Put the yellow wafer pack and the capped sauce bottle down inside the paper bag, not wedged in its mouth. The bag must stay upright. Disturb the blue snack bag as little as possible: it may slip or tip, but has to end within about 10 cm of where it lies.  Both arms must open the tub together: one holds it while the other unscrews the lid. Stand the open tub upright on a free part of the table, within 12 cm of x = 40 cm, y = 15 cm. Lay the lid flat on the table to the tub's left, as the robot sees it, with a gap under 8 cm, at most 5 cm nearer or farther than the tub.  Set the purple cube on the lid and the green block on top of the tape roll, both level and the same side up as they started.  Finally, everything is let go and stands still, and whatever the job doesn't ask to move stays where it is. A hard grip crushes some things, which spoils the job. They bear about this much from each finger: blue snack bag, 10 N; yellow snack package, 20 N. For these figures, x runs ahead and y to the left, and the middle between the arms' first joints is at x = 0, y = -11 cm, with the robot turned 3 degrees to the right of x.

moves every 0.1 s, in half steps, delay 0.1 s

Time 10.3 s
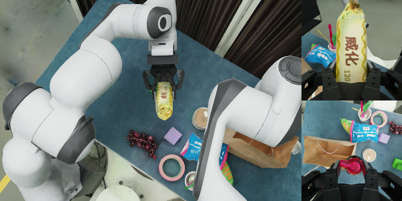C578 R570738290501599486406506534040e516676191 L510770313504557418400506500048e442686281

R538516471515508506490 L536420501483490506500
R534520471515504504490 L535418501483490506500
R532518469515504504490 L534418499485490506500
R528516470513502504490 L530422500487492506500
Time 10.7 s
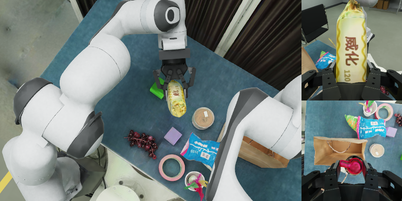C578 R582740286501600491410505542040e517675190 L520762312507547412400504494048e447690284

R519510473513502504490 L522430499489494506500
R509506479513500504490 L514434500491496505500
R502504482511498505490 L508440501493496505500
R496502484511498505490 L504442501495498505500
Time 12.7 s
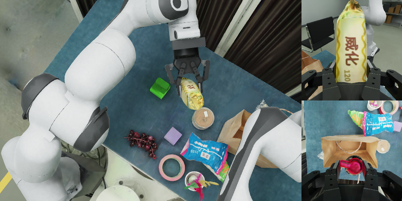C578 R590744279500600500411500546040e515675185 L529749312511538408401500488048e449693288

R503500504 L493506493
R503500504 L495508495
R503500504 L497506496
R503500504 L500504498
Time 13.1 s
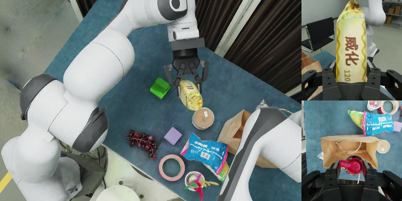C578 R590744279500600500411500546040e515675185 L528749311511537408401499488048e449692287

R503500504
R503500504
R503500504 L502504502
R503500504 L502504502
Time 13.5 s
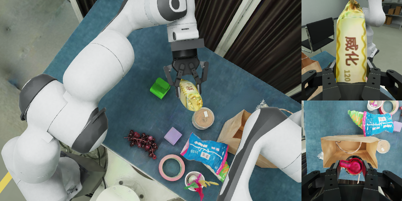C578 R590744279500600500411500546040e515675185 L528749310511537408401499488048e448692287

R503500504 L500504502
R503500504 L498504502
R503500504 L498504502
R503500504
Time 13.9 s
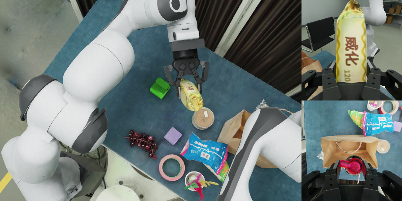C578 R590744279500600500411500546040e515675186 L528749311511537408401499487048e448692287

R503500504
R503500504
hold
hold
hold
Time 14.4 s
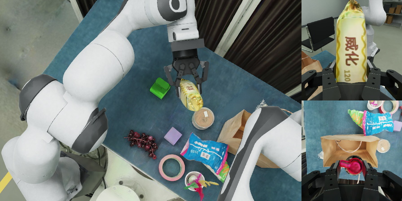C578 R591744280500600500411500546040e515675186 L528749311511537408401500488048e448692287

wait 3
R498522498
R498542500
R498572500
R497596505500502502490
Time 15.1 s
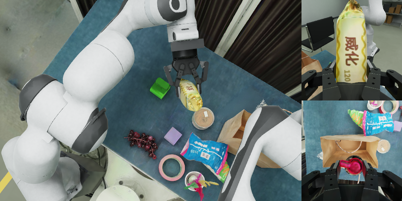C578 R591745280499600500411499546040e516675186 L528749311511538408401500488048e448692287

R495604505
R491606505503502504490
R487604508505502503490
R485600508507502505490
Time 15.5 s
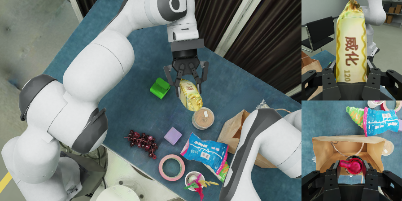C578 R591760281497600500412497547040e519675189 L528749311511538408401500488048e448692287

R483600508507500505490
R483600506507500505490
R485600506507498505490
R485602508507498505490
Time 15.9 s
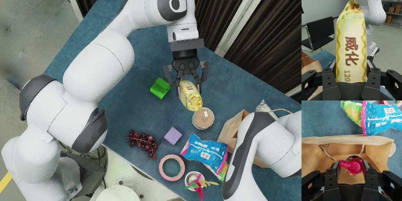C578 R590775282493600502413493548040e522676192 L528749311511538408401500488048e448692287

R485602510507498505490
R485600510505498505490
R485600510505498505490
R483602508505498505490
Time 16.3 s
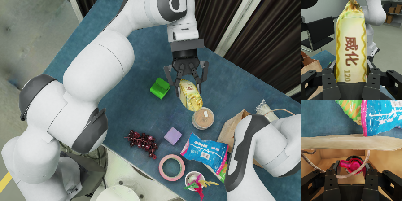C578 R589789283489599505413488548040e526678196 L528749311511538408401500488048e448692287

R483598508505498505490
R486572504
R486562504
R488550504504498499490
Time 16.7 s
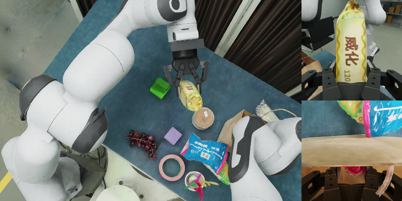C578 R588802284485599506413484548040e532680201 L528749311511538408401500488048e448692287

R486546502
R486544500504498499490
R486536500
R488532500
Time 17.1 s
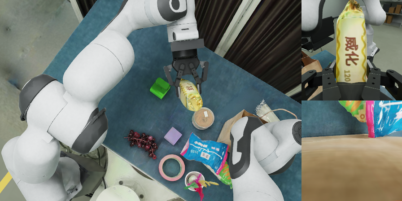C578 R587809285484599506414483548040e535682204 L528749311511538408401500488048e448692287

R490528501
R490526501
R488526500
R488526500
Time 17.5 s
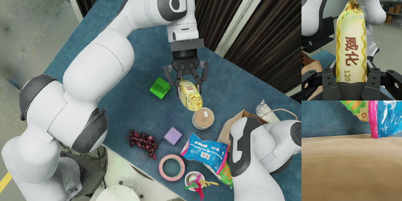C578 R587812285484598507414483548040e536683205 L528749311511538408401500488048e448692287

R488522500
R490516499
R490510499
R490508499
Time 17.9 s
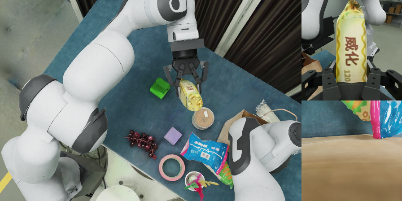C578 R587815285484598506414483548040e537683206 L528749311511538408401500488048e448692287

R490506499
R490504497
R492502497
R495498497
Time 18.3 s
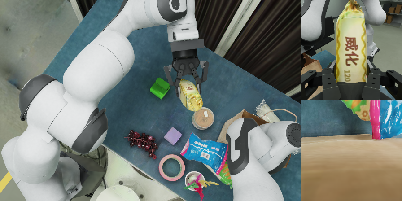C578 R586816285484599507413483547040e537683207 L528749311511538408401500488048e448692287

R499496496
R501494496
R501494496
R501494496
R499494496
R500494498
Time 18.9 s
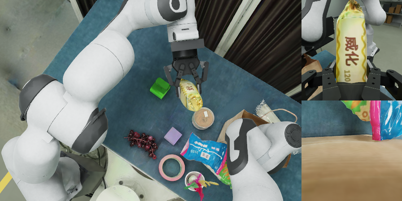C578 R586816285485599507413483547040e537683207 L528749311511538408401500488048e448692287

R498494498
R498496498
R497498496
hold
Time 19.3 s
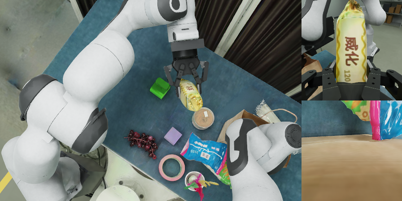C578 R586816285485599508413483547040e537683206 L528749311511538408401500488048e448692287

hold
hold
hold
hold
R500500502500500502514
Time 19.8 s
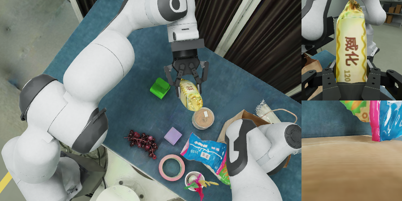C578 R586816285485599508413483547040e536683206 L528750311511538408401500488048e449692287

R500500502500500502512
R500500502500500500512
R500500500500500500507
hold
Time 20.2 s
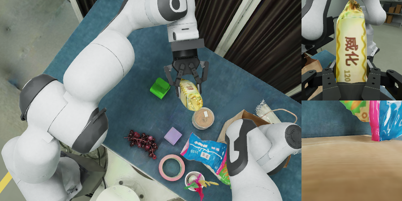C578 R586816285485599508413483547052e536683206 L528750311511538408401500488048e449692287

hold
hold
hold
hold
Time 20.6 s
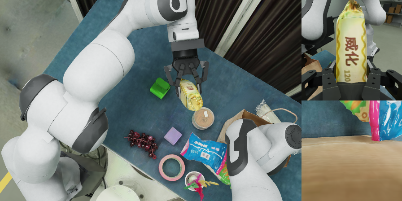C578 R586815285485599508413483547052e536683206 L528750311511538408401500488048e449692287

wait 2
R504478499
R508456499497500496500
R514424496497500494500
R518400496495500491500
R521386493492500487500
R523382491492502485500
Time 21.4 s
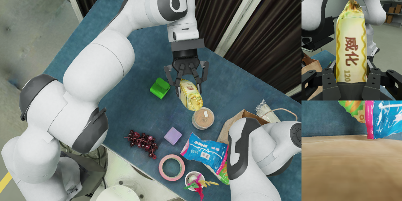C578 R587806285486599508413484546052e532681202 L528750311511538408401500488048e449692287

R523372491490502483500
R525364489490504483500
R525354491490502483500
R527350490492502483500
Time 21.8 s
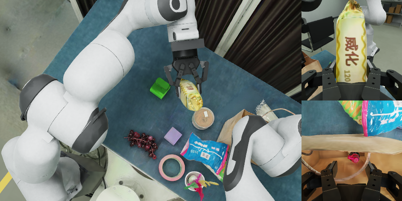C578 R589786284491599505411490545052e525677195 L528750311511538408401500488048e449692287

R524348495496498482500
R520350497500496484500
R510352503506490485500
R505352505510484486500
